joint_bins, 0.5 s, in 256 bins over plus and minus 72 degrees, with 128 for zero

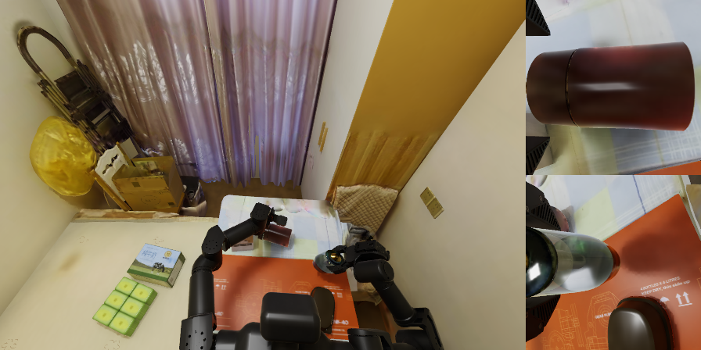R joints -13 -54 1 -132 -172 -65 -89, 396 -250 196, 20 54 -82, -94 34 0, 76. L joints -86 17 -95 -65 -5 36 -71, 611 84 96, 23 6 -97, -94 27 -21, 108. Camera -58 56 1237, 70 4 -72, 6 -100 0

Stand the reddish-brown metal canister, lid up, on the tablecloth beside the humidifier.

128 128 128 128 128 128 128 85 132 125 128 137 128 123 132 255
